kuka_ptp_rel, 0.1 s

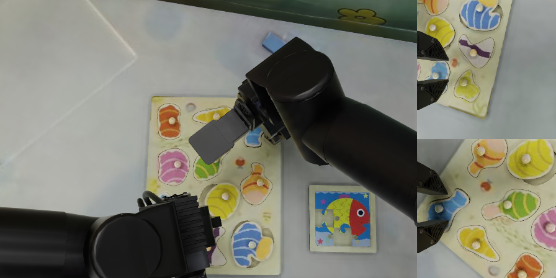R joints -48 -3 97 -40 27 6 49, 400 -44 22, 6 -2 -100, 71 70 3, 37. L joints -32 30 -97 -94 -65 16 -66, 215 61 50, 13 5 -99, -33 95 0, 28. Camera 157 15 1035, 20 3 -98, 13 -99 0

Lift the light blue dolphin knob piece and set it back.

R: PTP_REL {A1 0.03, A2 -0.02, A3 0.05, A4 -0.07, A5 0.03, A6 0.03, A7 -0.05}
R: GRIP(48.3)
L: PTP_REL {A1 0.05, A2 -0.10, A3 0.02, A4 0.10, A5 -0.02, A6 0.12, A7 -0.03}
L: GRIP(22.7)
